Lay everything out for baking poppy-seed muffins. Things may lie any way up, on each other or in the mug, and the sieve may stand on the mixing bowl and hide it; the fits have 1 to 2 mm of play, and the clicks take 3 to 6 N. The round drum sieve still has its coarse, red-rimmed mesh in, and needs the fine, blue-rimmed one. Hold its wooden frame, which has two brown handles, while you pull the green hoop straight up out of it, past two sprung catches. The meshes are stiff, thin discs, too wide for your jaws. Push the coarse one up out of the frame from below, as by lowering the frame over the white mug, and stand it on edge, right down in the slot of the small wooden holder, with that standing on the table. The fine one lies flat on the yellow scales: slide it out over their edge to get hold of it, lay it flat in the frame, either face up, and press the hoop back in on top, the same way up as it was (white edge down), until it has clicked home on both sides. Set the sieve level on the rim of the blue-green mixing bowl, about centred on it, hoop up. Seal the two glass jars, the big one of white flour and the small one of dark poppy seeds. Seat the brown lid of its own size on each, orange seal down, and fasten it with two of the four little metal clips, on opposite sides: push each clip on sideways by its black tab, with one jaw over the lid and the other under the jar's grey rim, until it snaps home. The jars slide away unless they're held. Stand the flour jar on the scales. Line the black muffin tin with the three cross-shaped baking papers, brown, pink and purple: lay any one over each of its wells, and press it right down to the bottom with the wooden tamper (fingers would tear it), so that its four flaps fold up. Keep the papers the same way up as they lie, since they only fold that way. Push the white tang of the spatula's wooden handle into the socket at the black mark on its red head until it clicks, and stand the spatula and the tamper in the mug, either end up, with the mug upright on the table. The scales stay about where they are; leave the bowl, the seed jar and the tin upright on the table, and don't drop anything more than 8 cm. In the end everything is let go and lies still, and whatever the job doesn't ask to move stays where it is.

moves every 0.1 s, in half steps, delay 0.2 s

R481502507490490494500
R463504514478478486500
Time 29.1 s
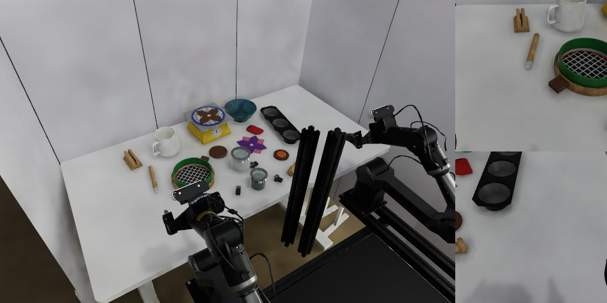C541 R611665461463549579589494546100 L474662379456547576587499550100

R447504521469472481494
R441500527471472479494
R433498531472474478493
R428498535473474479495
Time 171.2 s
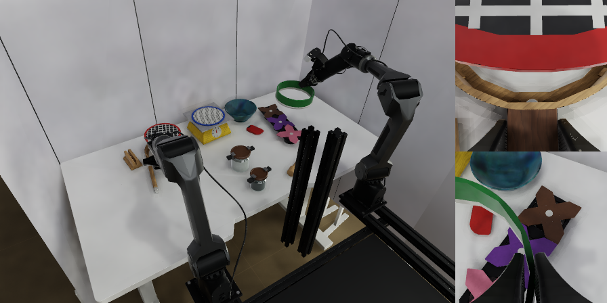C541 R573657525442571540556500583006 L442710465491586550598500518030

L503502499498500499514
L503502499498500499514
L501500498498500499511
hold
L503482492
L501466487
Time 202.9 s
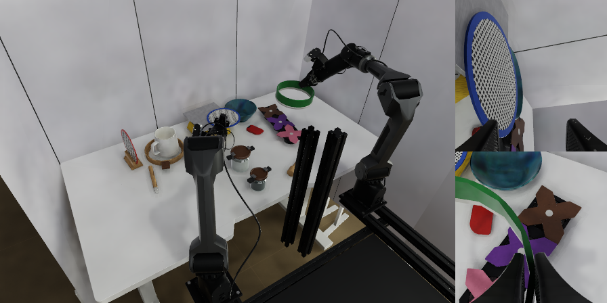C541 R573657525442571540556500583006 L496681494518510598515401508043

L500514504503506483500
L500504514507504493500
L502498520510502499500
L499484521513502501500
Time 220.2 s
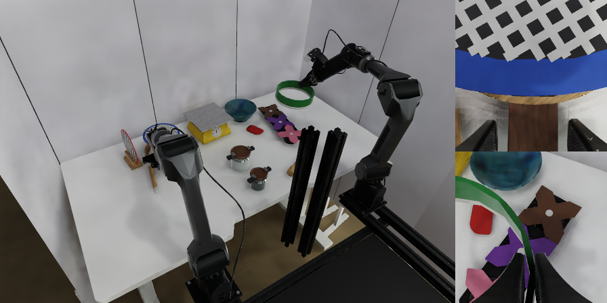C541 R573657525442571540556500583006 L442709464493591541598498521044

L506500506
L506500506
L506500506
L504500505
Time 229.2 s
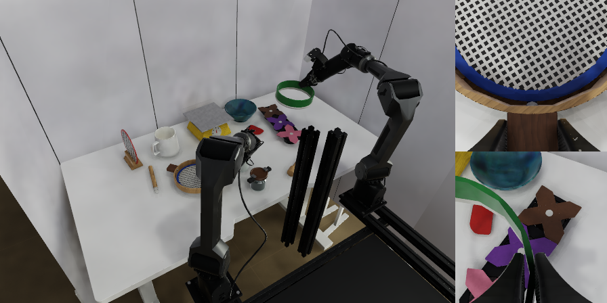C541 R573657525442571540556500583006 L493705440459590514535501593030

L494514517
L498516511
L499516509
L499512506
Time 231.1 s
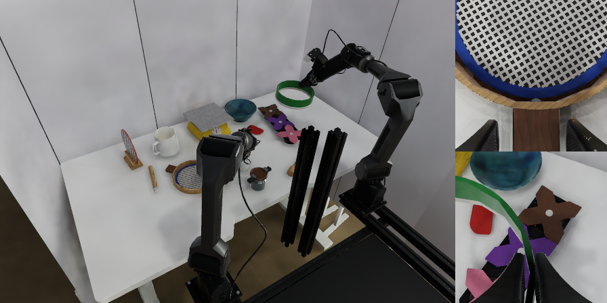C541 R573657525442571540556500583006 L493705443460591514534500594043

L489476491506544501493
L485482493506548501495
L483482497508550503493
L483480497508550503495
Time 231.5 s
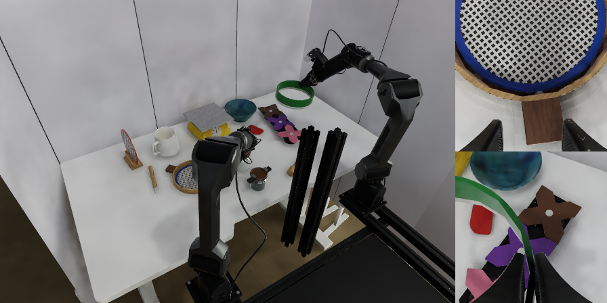C541 R573657525442571540556500583006 L492701441463590522549499587036

L485480498508550503493
L487480499509550501495
R475484503505494503496 L489480498509544501493
R448468508510488506496 L491482499508540503494
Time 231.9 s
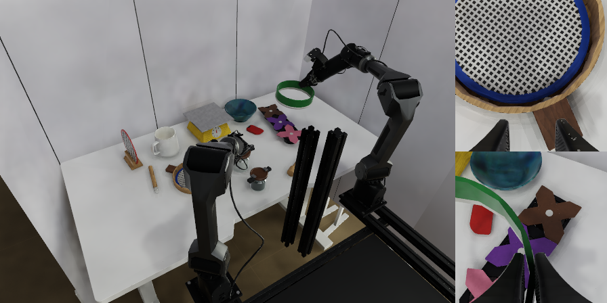C541 R573657525442571540556500583006 L489699439471590533570497571028

R429456512514486508496 L492484497506536501500
R446466511512490507496 L497486498506524499500
R443478509507490507496 L498486499506522499495
R430490506506488506496 L497486498507524500495
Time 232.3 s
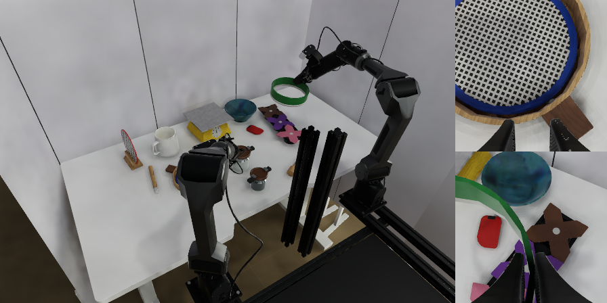C541 R565653525438568539551497586006 L486698438478589541584497554021

R416492506505486508496 L494486499507530500500
R433492505503490507496 L497486501507524500500
R435496502503492507496 L497486501507524500495
R427498497500490507496 L496484500507524500495
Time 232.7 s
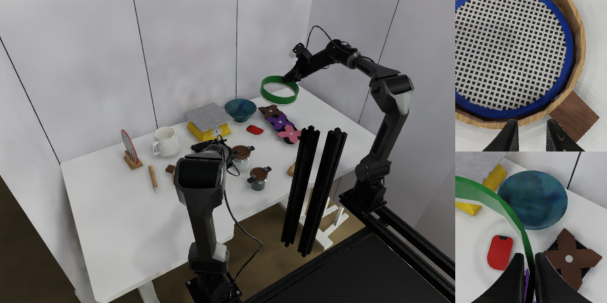C541 R554652525434566535544496590006 L485697438483588544591496542017

R415502496500488507496 L494484499507530500500
R434500496500492507496 L497484501506522499500
R436502493500492507496 L497484501507524500500
R429504489499490506496 L496484500507524500500
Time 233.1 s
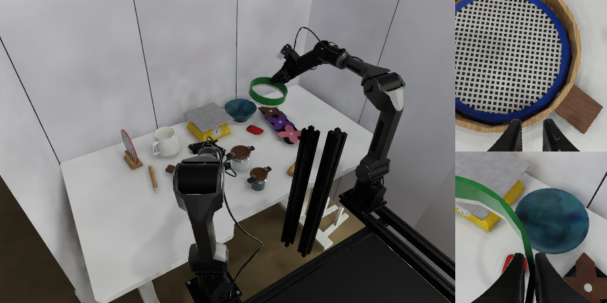C541 R543653524430565530537497593006 L483696437490588547595495529012

R420508485499488506496 L494482499509530501500
R437506487500492504496 L497484501507522500500
R439506485500492504496 L497484501509524501494
R432508481499492506496 L496484500507524500494
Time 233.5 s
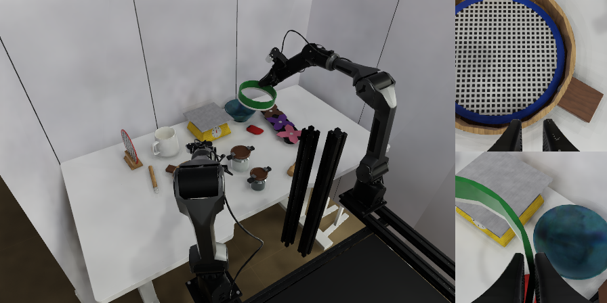C541 R530656521427564523529499596006 L482696435498587549599495514012

R424512478499490506496 L494482499508528503500
R441508482499494506496 L497484501506522501500
R441510477499494506496 L497486498506522501496
R436510474499492506496 L496486495506524499500
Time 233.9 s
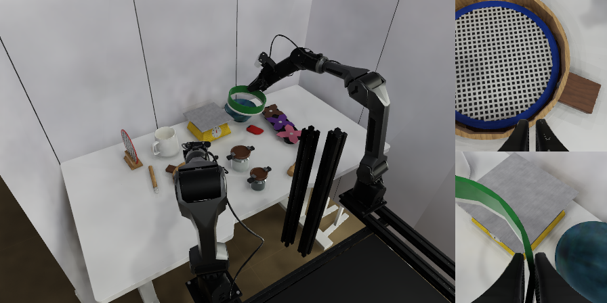C541 R521659518425564519524500597006 L481695435503586551600495502003

R426514471497490505496 L494484494507530500500
R442510476498492503496 L498484496504524500500
R445512471498494503496 L499484497504524500500
R441514466498494503496 L497482498506524499500
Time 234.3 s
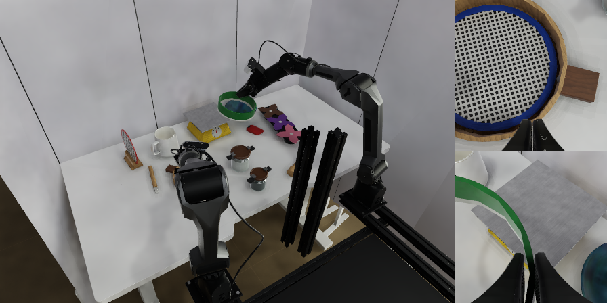C541 R511663513424563513518501598006 L479694434510585551599495489000

R432518462498492503496 L493480500507530500500
R447512472498494503496 L498482503507524500500
R451514469498494503496 L498484503507524500500
R448518463498492503496 L497484501506526499500
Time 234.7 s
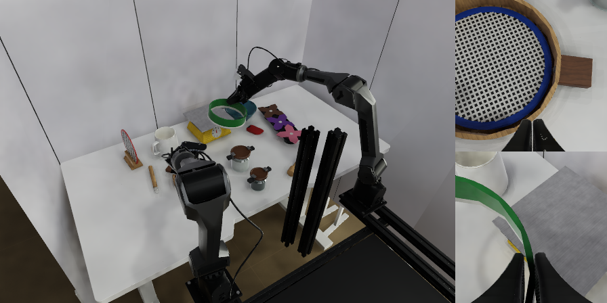C541 R501667507423563507512504599006 L477693432517585551597495475000

R439522457498492503496 L496484500506530499500
R451514465498494503496 L499486502506524499500
R453516461498494503496 L499486502506524499500
R451518458498494503496 L497486501506526499500
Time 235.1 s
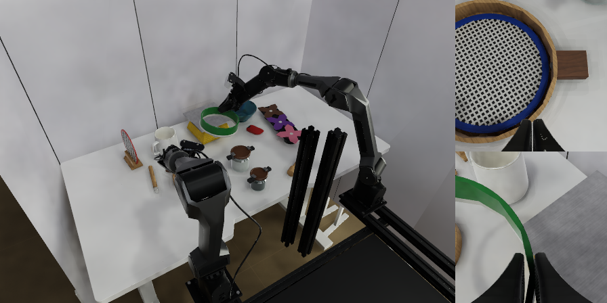C541 R493672500423564502507505600006 L476692432523584550593497463000

R443522452498492503496 L496484500506530499500
R456516461498494503496 L499486502506524499500
R458518457496494502496 L499486502506524499500
R456520454496494502496 L497484501506526499500
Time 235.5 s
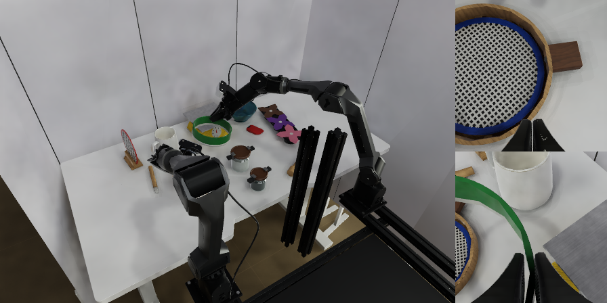C541 R486677492423564497501506600006 L475691431530583547587497450000

R449526449496494502496 L496484500506530499500
R460518458498494503496 L500484500506524499500
R463522458496494502496 L503488502504514498500
R460524454496494502496 L504490505504508498500
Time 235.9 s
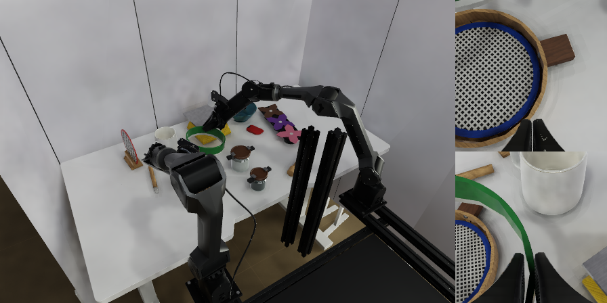C541 R479683484424565492496508600006 L473690430535582544579499439000

R458528450496494502496 L504490505
R467522458 L503490507
R475522465497496501496 L503490507
R478520475 L504492505
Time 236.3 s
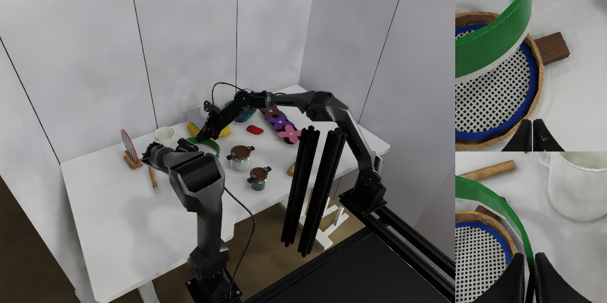C541 R474689476426566487492510599006 L473690430537582543577499436000

R481518481499500502496 L502496504
R483516482499500502496
R485512486499498502496
R486506489
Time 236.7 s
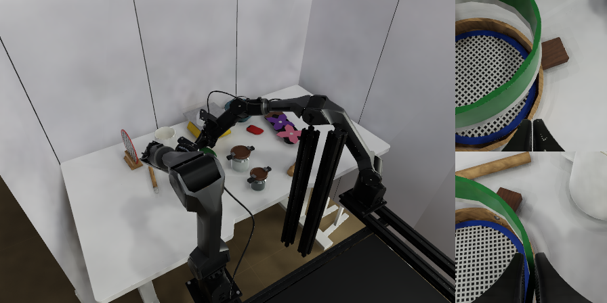C541 R471694471427567485490512599006 L473689430538581544576499435000

R487502490499500502496
R487500490
R487502490
R489504491500500500496
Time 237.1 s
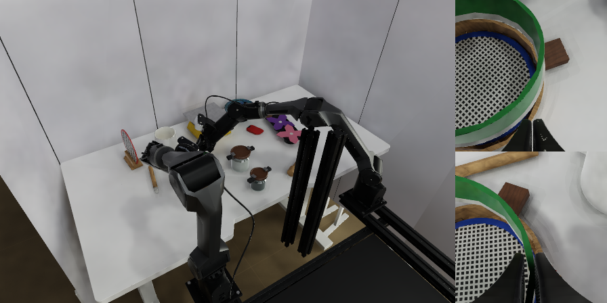C541 R470697469428567483489513599006 L473689431538581544576499435000

R490500496
R494496499
R497494501
R497494501
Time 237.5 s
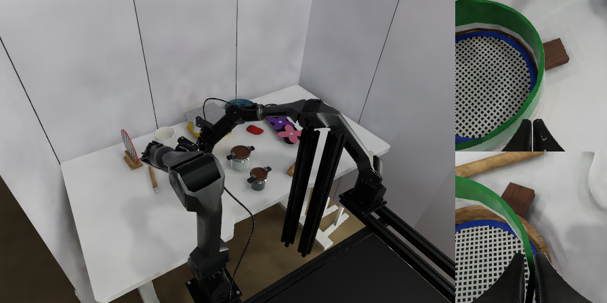C541 R469699468428567483489513598006 L473689431539581544576499435000

R497494501
R498492499
R498494499
R500496500
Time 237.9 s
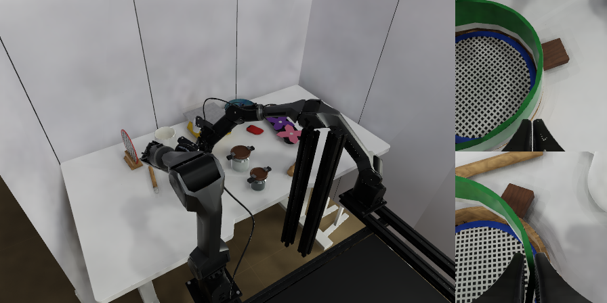C541 R468698468428567483489513598006 L473689431539581544576499435000

R500496500
R500496500
hold
R500496500
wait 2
R500506500501498498496 L500506512
R498514499502498497496 L500510523
R498522499501498494496 L495514530
R499532497501498491496 L497516531
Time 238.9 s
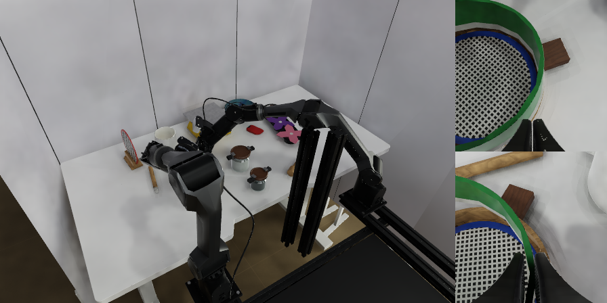C541 R468698468428567483489512599006 L473689431539581543576498435000

R503530499502498489496 L498516522
R504522500503500492496 L498514515
R504514500503500495496 L496514510
R503512502503500495496 L499514506
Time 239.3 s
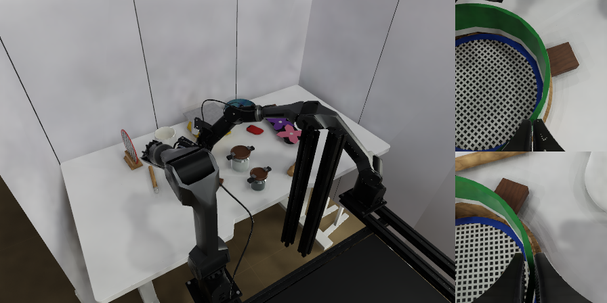C541 R468701469430570485488510599006 L473692435540581543576497435000

R502508501514500492496 L501516503
R500506500522500490496 L503518499
R499506497519500493496 L504520498
R501504498512500496496 L504520498
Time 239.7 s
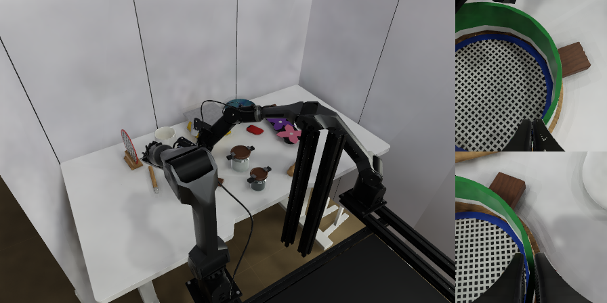C541 R468701469432572488489506599006 L472693436539581544576499435000

R500506500 L504522498
R500508500 L504524498
R500512500 L504526498
R500518500 L505526496
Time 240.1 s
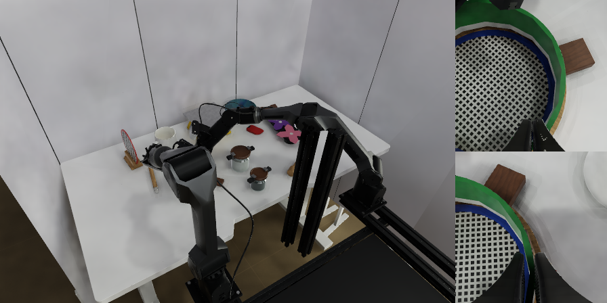C541 R468702468434575492488500599006 L472696436539581544576499435000

R499520502498500499496 L505524496
R499522502 L505522496
R500524500 L503526495
R501526503 L504528493
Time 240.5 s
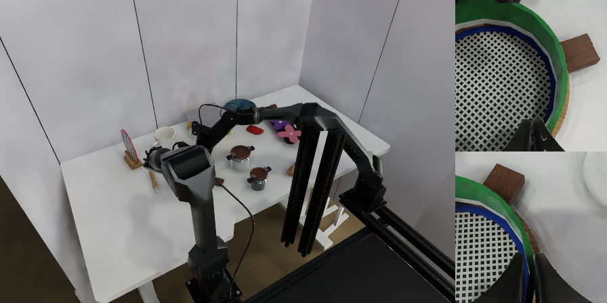C541 R468703468434575493488499599006 L472698436538581545576499436000

R501524503 L505524492
R502522501 L504520490
R502520501 L504518490
R502520501 L504516490
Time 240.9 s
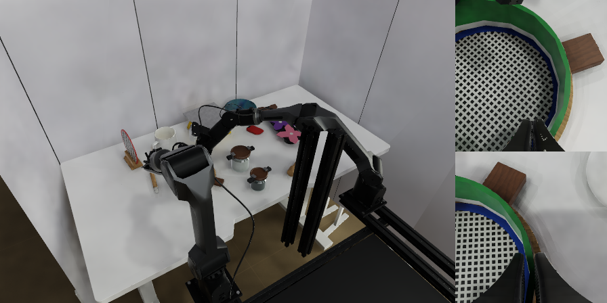C541 R468703468434574492487498599006 L472700437539580546577500436000

R503520502 L504516490
R502516501 L504514490
R501508503 L503508492
R501508503 L503508492
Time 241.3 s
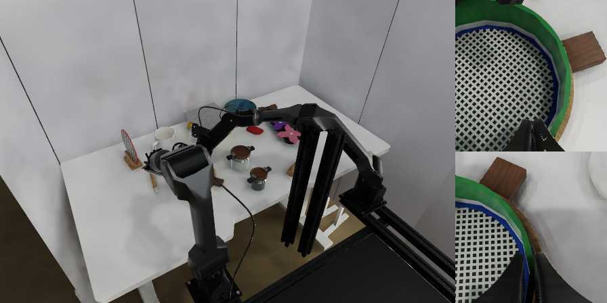C541 R468705468434575492487499599006 L472701437538581545577500436000

R500508500 L503508492
R500508500 L504508493
R500506500 L503508492
R500506500 L503508492
R500506500 L503506492
R500506500 L503506492
R500500500 L503500492
R500494500 L503492492
R500494500500502500518 L503494492
R500494500500502500518 L504494493
R502494501501500498512 L503494495
R502492501 L503494495
R502490501 L503494495
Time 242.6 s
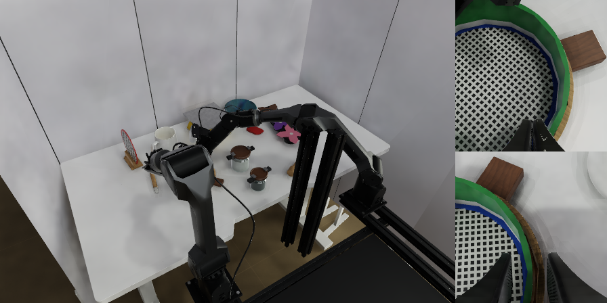C541 R468705468434575492489501599022 L472701436538581545577500436000

R502488501 L503494495
R503470499 L504476498
R503454499 L504458498
R501442498 L502444501
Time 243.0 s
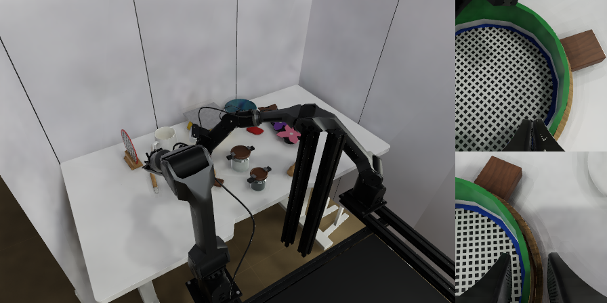C541 R468706468434575492489501599022 L473701436538581544576499436000

R501430498 L499436509
R514420485502508504509 L481438500510490511500
R526414469501516503509 L465442488515482521500
R527426465502516501500 L462454486516480524500
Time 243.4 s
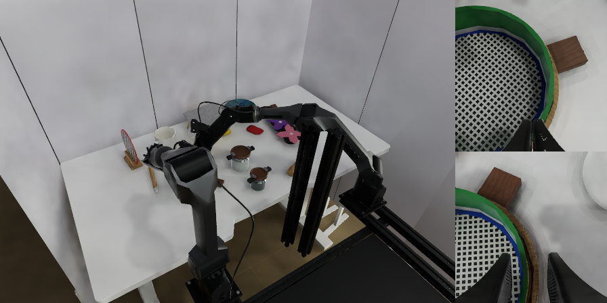C541 R468699468435576492489501599024 L473695434538582542576498435000

R535448456501522498507 L455460481516478527500
R548468450499528494506 L450458478517474529500
R544480457499526494500 L457460482516478524500
R546484456499526497507 L457460482516478524500
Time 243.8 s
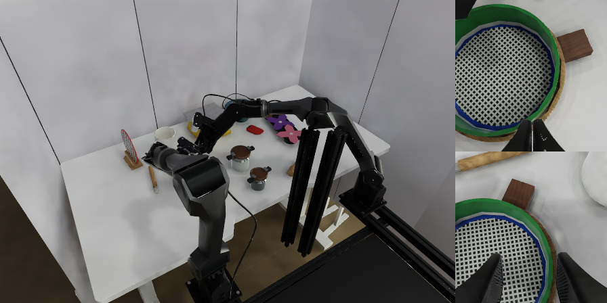C541 R474690462436577499500501600035 L469688430525584549580511440000

R555488454500528500507 L455458481517476525500
R555490454499528502500 L455458481517476525500
R554498451499526502505 L455456481516476527500
R556504452500524504505 L454454479518478528500
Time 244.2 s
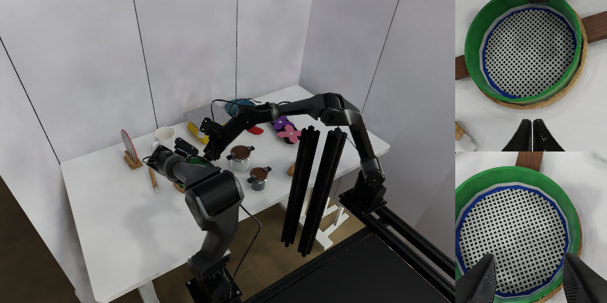C541 R483689454441580509516501599043 L464683425509583555583525450000

R557510453500522504500 L454454479518478528500
R549526460500516500500 L454454479519478526500
R536534468501512498500 L458456481517478525500
R526538476502508497500 L463458484515480521500
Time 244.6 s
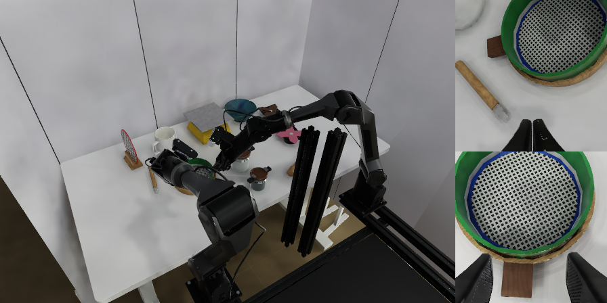C541 R493692446444581517530501595047 L459679420492579560582540459000

R521534482501504498500 L467462489514482518500
R512522489 L474468493513486513500
R507510493 L474468493513488513500
R503502495 L474468493513488513500
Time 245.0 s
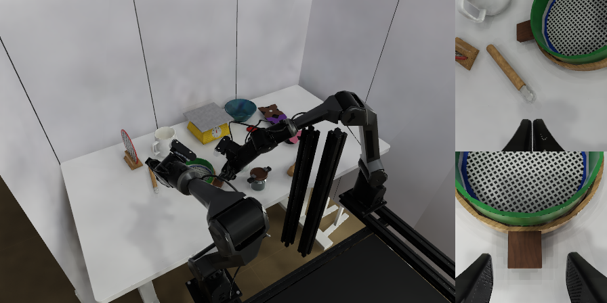C541 R498699442447582520536500593047 L455675416478575563580550469000

R500500496 L474466493514488516500
L475468494513488513500
L477468495513488513500
L477470495511488512500
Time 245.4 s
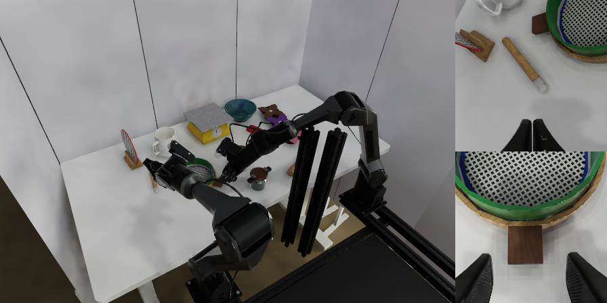C541 R498699442447582520536500593047 L453673414472572564579555472000

L478470493511488512500
L480470497513490510500
L486474500512494507500
L488476504510496506500
